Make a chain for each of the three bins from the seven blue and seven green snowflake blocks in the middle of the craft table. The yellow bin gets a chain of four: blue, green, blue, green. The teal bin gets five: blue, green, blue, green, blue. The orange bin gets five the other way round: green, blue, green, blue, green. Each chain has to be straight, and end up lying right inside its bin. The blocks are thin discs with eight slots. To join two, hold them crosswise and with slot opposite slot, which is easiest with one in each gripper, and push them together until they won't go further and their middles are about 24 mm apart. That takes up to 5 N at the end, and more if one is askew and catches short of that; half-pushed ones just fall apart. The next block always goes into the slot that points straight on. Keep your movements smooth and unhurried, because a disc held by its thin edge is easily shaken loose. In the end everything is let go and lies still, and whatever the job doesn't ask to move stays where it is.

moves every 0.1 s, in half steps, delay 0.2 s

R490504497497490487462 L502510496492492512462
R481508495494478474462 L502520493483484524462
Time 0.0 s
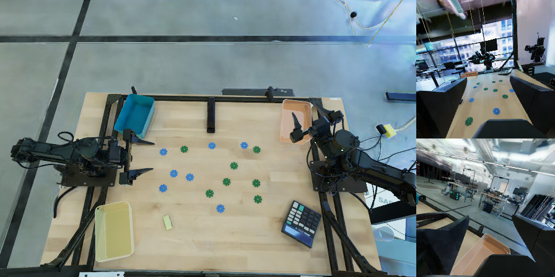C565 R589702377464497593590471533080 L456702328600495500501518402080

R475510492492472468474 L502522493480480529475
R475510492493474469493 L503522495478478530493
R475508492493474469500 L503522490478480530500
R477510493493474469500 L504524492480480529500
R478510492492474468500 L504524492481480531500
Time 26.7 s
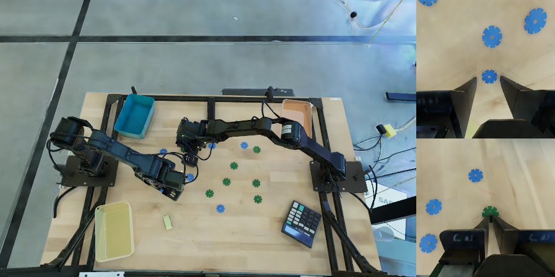C565 R477757357453588511521499598006 L456755315498600501586502449043

R517506496
R520504497
R522504495
R520504497
R520504497
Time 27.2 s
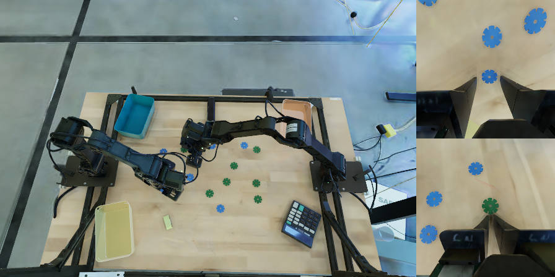C565 R482757356453587511521499598006 L456755315498600501586502449043

R520504497
R517506496
R517510496
R519508495
R522506495
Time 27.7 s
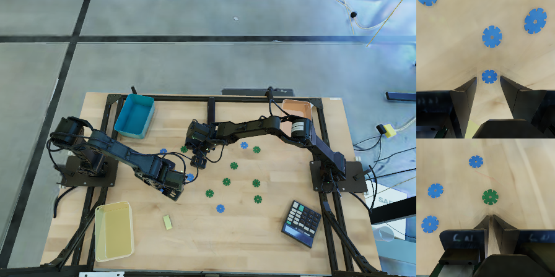C565 R486757356452587511521499598006 L456755315498600501586502449043

R523506497
R523506497
R523506494
R523506494
R522508495
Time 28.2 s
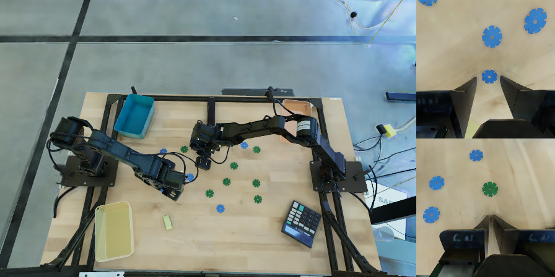C565 R491757355452587511521499598006 L456755315498600501586502449043

R519508495
R520508497
R516506498
R516506498
R517508496
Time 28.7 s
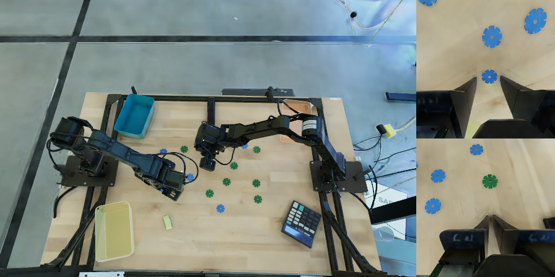C565 R494757354452587511521499598006 L456755315498600501586502449043

R517508496
R516506498
R515504496
R515506496
R513506497
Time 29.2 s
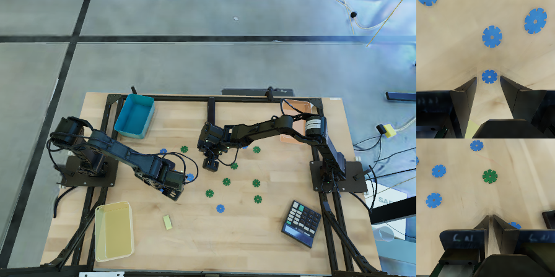C565 R497757353452587511521499598006 L456755315498600501586502449043

R512506496
R510506497
R512506498
R512506498
R510506497
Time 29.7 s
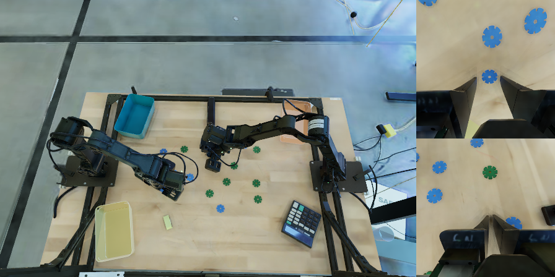C565 R500757353452587511521499598006 L456755315498600501586502449043

R509506498
R510506500
R510506497
R510506497
R512504498
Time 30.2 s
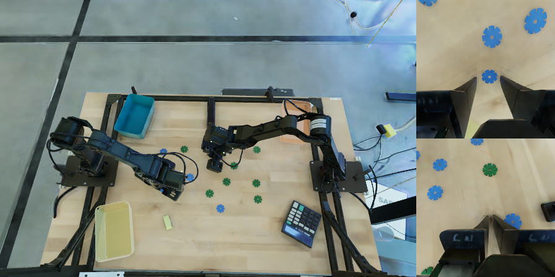C565 R501757352452587511521499598006 L456755315498600501586502449043

R512506498
R510506497
R506506498
R504506499
R503506500
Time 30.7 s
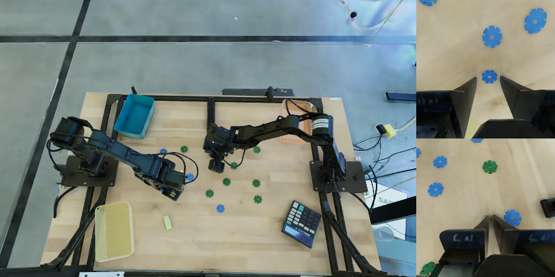C565 R503757352452587511521499598006 L456755315498600501586502449043

R503506500
R500500500
R500500500
hold
hold
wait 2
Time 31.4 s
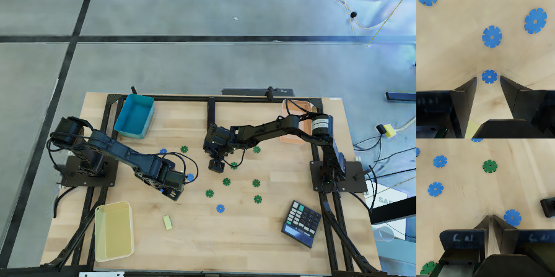C565 R503757352452587511521499598006 L456755315498600501586502449043

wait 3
R500486500500500500536
R500470500500500500536
R498476501501500502524
R496486501500500503505
R497496500
R498496501
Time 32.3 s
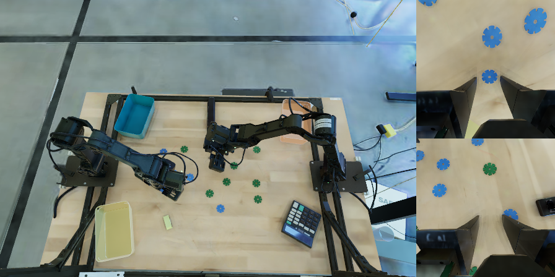C565 R503754352453588511521499598041 L456755315498600501586502449043

R496494501
R497496500
R497496500
R497496500
hold
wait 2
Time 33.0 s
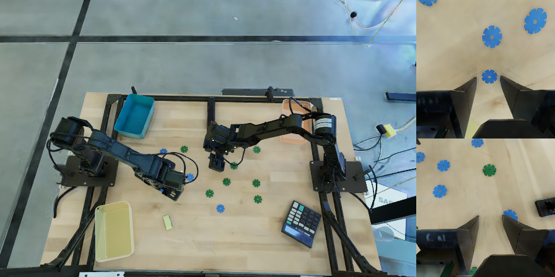C565 R503754352453587511521499598041 L456755315498600501586502449043

hold
R500500500502498499500
R500502500505492496500
R498502501508486491500
R497506500510476487500
R498506501513468482500
R498508501514462479500
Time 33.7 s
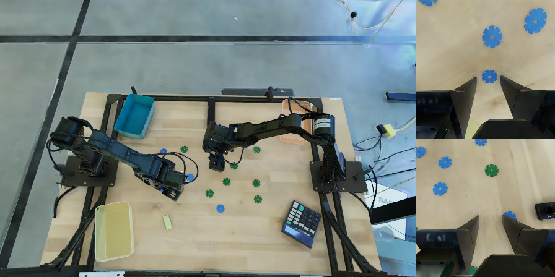C565 R503754352456589510511494599041 L456755315498600501586502449043

R500506500514458476500
R504508499514454476500
R504504499514448476500
R506504498512446473500
R507500497510446474500
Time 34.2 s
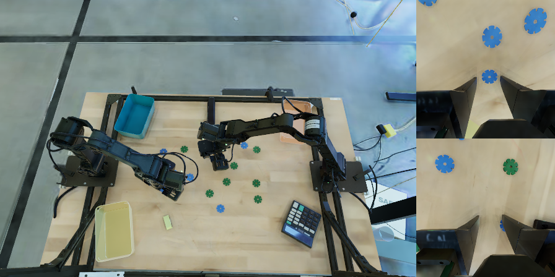C565 R503755352470595507471485595041 L456755315498600501586502449043

R509498498508448475500
R510498497505448478500
R512498498503450478500
R510496497501456482500
R510496497500462484500
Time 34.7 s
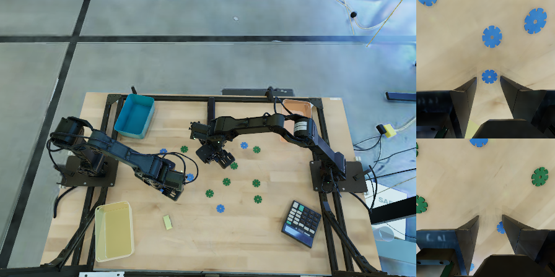C565 R505755351488599502430490571041 L456755315498600501586502449043

R510498497499468486500
R509500498498474488500
R506500498499486493500
hold
hold
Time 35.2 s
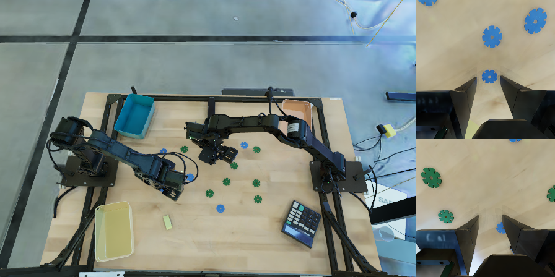C565 R508754350498600499414499551041 L456755315498600501586502449043

hold
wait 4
R498502501501502502500
R491502502501508504500
R483504504501518507500
R473502504500528510500
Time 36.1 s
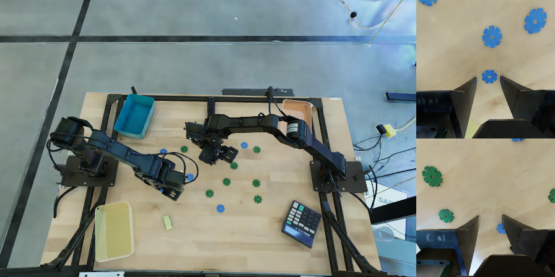C565 R507754350498600500415498553041 L456755315498600501586502449043

R465502507501534514500
R458502508499540518500
R452502510498546520500
R450500512495552522500
R449500510493552523500
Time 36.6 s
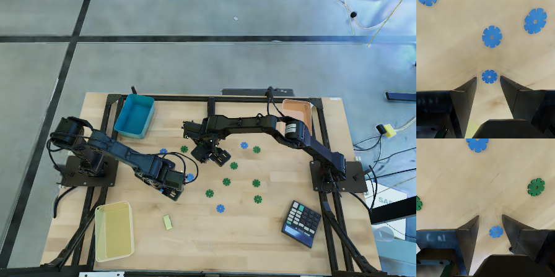C565 R498755352486599503436489576041 L456755315498600501586502449043

R448498511492554525500
R446496510490554526500
R446494510489552524500
R449492510487550526500
R455492508486546524500
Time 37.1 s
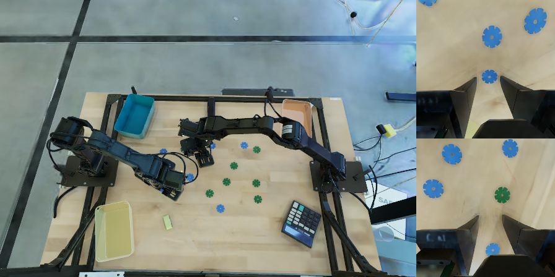C565 R485755355468595507480486597041 L456755315498600501586502449043

R459492507486540521500
R465492507487534518500
R471492505490528516500
R478494505492522512500
R487496503495512507500
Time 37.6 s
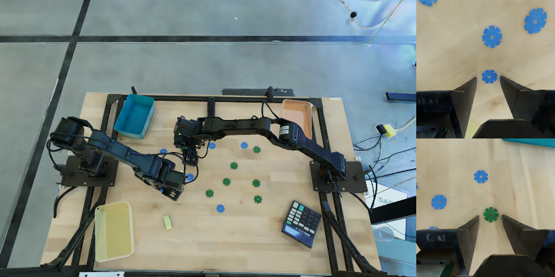C565 R475753357456589510515496599041 L456755315498600501586502449043

R494498502
hold
hold
hold
hold
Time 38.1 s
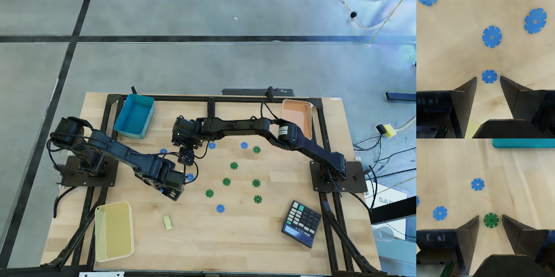C565 R473753358454588511521498598041 L456755315498600501586502449043

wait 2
R495502504500500500467
R488504507500500500467
R492510506500500500479
R497508502
R500510500
R501508502
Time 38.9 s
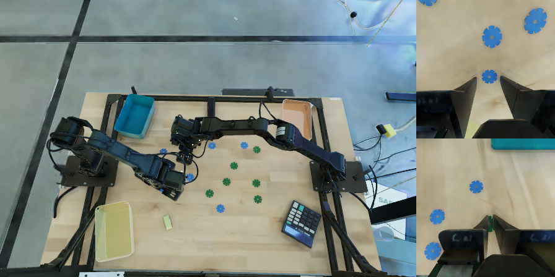C565 R472754359454588512521498598007 L456755315498600501586502449043

R500510500
R500508500
R498506501
R496506501
R506506501
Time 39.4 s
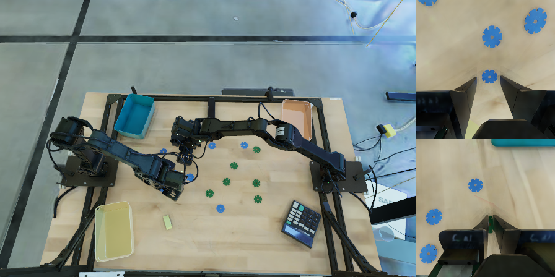C565 R472756359454588512521498598007 L456755315498600501586502449043

R513506497
R517508496
R517506496
R520502497
R522504495
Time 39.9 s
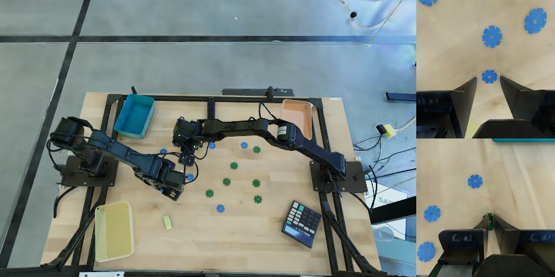C565 R474757358453588512521498598007 L456755315498600501586502449043

R520502497
R520504497
R520504497
R522504495
R522504495
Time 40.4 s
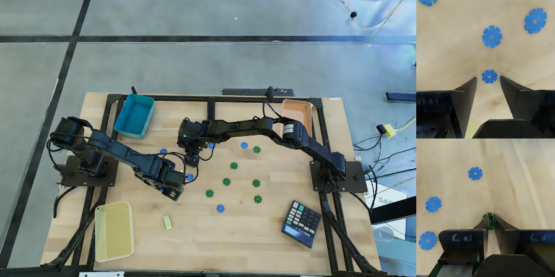C565 R479757357453588512521498598007 L456755315498600501586502449043

R522504495
R522504498
R522504495
R522504495
R522504495
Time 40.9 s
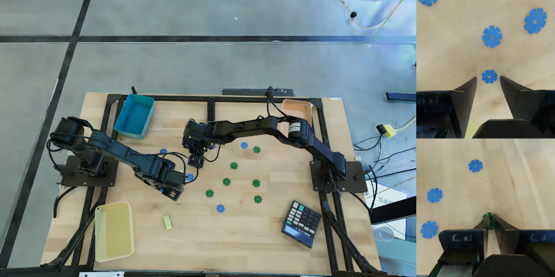C565 R484757356453588512521498598007 L456755315498600501586502449043

R523504497
R522502498
R522504498
R522504495
R521502494
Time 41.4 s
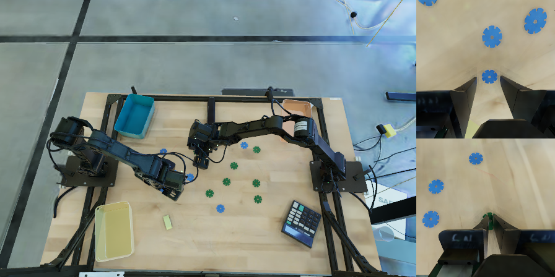C565 R488757355453587512521498598007 L456755315498600501586502449043

R522502495
R522504495
R522504495
R520504497
R520502497
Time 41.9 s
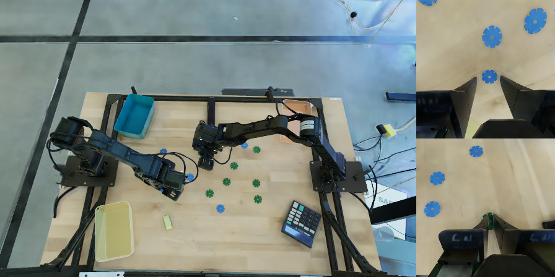C565 R493757354453587512521498598007 L456755315498600501586502449043

R513502497
R513504497
R516504498
R516504498
R513504497
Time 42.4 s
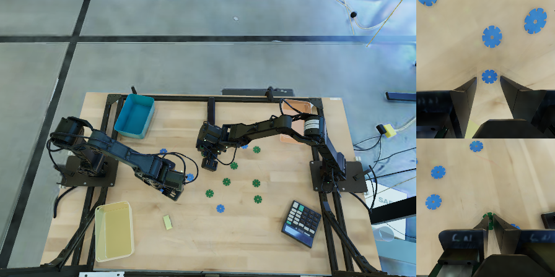C565 R497757353453587512521498598007 L456755315498600501586502449043

R513502497
R513504497
R512504498
R512504498
R512504498
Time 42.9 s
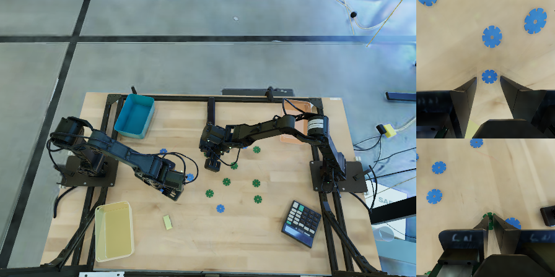C565 R499757353453587512521498598007 L456755315498600501586502449043

R509504498
R509502498
R510502500
R509504498
R509504498
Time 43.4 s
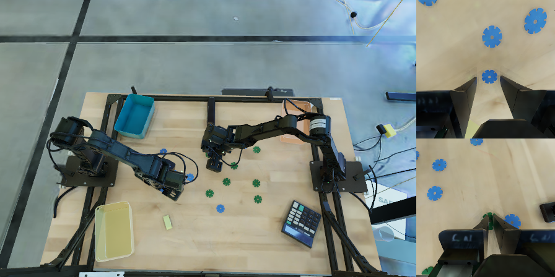C565 R501757352453587512521498598007 L456755315498600501586502449043

R509504498
R512504498
R512504498
R509504498
R507502499
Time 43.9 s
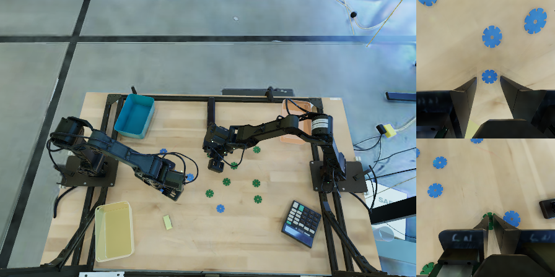C565 R503757352453587512521498598007 L456755315498600501586502449043

R504502499
R504504499
R504504499
R503504500
R500500500
R500500500
hold
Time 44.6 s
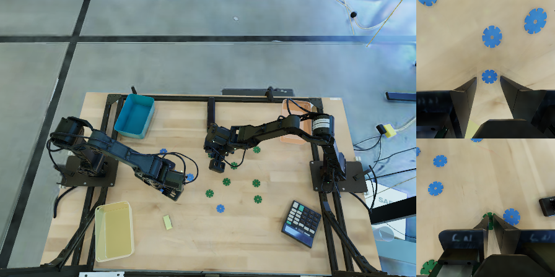C565 R503757352453587512521498598007 L456755315498600501586502449043

hold
hold
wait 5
R500486500500500500534
R500470500500500500534
R500476500500500500523
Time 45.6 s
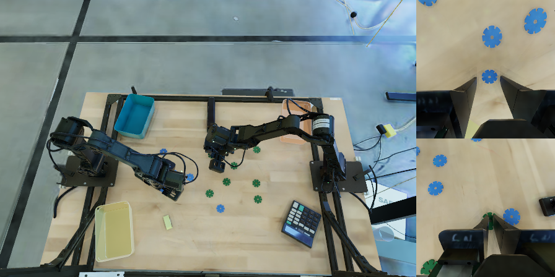C565 R504756352453588511521498598018 L456755315498600501586502449043

R496484501500500503505
R497496500
R497496500
R496496501
R496496501
R496496501
hold
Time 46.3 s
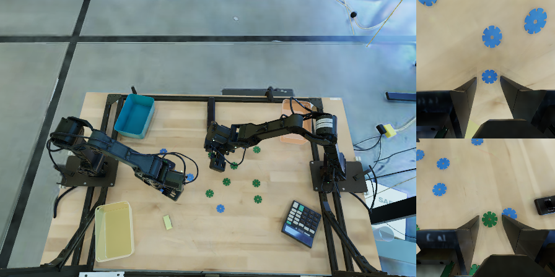C565 R504754352453588511521498598041 L456755315498600501586502449043

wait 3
R500500500502498499500
R500502500505492496500
R500504503508484491500
R497506500510476487500
R497504500512468483500
R498506501514462479500
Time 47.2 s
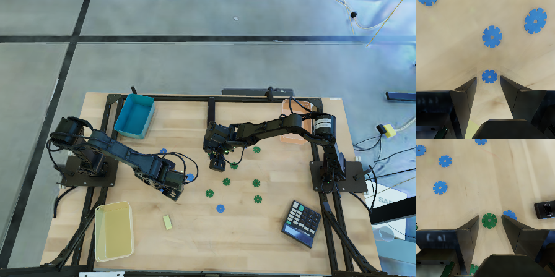C565 R503754352456589511511494599041 L456755315498600501586502449043

R498504501515458478500
R500504500514454476500
R502504499513450474500
R504502499510446474500
R507502499508446475500
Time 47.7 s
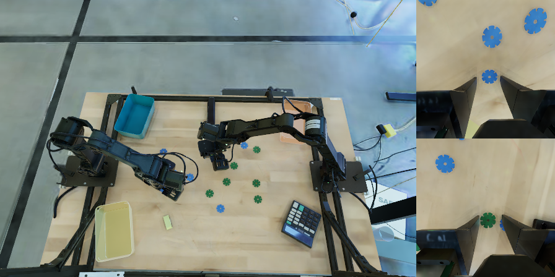C565 R503755352471596507472485595041 L456755315498600501586502449043

R509500498508446475500
R510498497507448477500
R512496498504452479500
R510498500501456482500
R510498497499462483500
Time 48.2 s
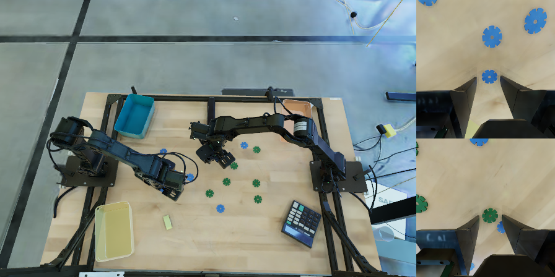C565 R505755351489599502430491571041 L456755315498600501586502449043

R509496498500468487500
R506496498500476490500
R504500499501486494500
hold
hold
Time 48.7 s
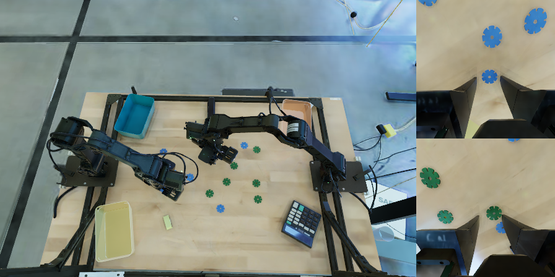C565 R508754350499600499414499551041 L456755315498600501586502449043

hold
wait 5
R494498502
R484500500
R482498499
R490500500
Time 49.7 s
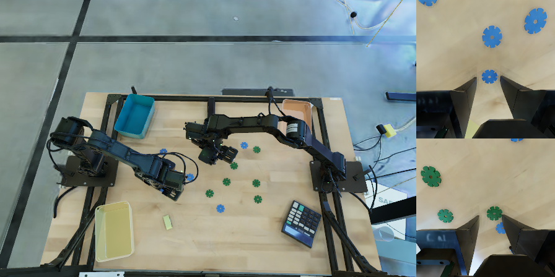C565 R506754350498600500414499551041 L456755315498600501586502449043

hold
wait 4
R500504500 L500502500
R500508500 L500504500
R501510502 L502506499
R500508500 L502508499
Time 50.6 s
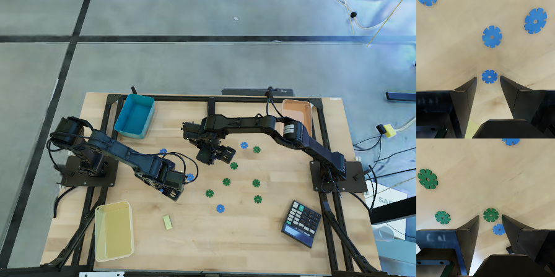C565 R505755350499600500414499551041 L456755315498600501586502449043

R501506502 L500506500
R501508502 L500508500
R501508502 L500508500
R500508500 L500508500
R500506500 L498504501
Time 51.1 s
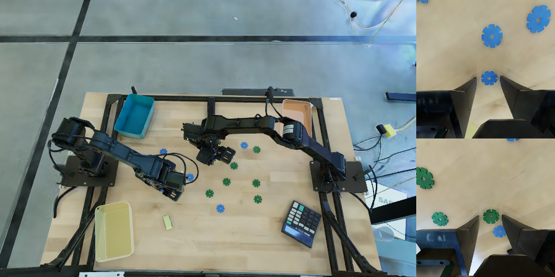C565 R505756350499600500414499551041 L456757315499600501586502449043

R500506500 L500504500
R502508499 L502504499
R502508499 L500504500
R500508500 L500504500
hold
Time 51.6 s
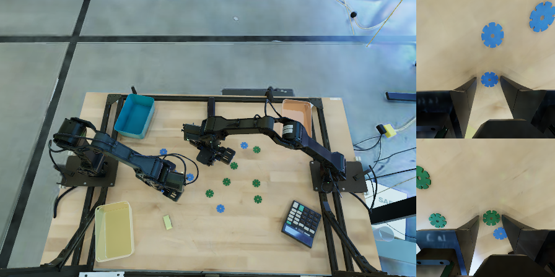C565 R505758350499600500414499551041 L456758315499600501586502449043

R503504500
hold
hold
hold
hold
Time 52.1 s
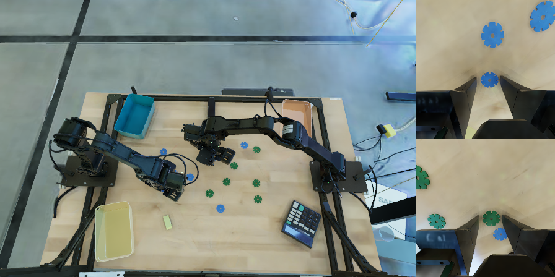C565 R505758350498600500414498551041 L456758315499600501586502449042

R500502500499500498494 L500502500499500498493
R503504500499500498494 L500502500499500498493
R501504502500500500491 L500500500500500500492
R503502500500500500494 L498500501501500502495
hold
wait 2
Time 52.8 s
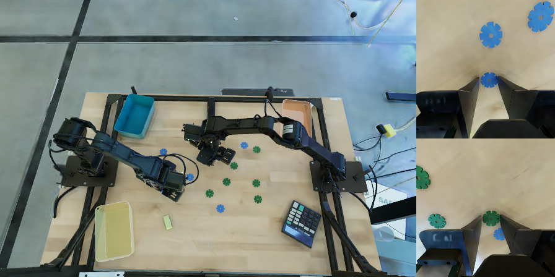C565 R505758350498600499414499551032 L457758315500600500586500449032

hold
R500502500500500500494 L500500500500500500494
R500502500500500500494 L498502501500500500494
R500502500500500500494 L498502501500500500495
R500502500500500500504
hold
L498500501500500500506
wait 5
R500494500 L500494500
R500488500 L500488500
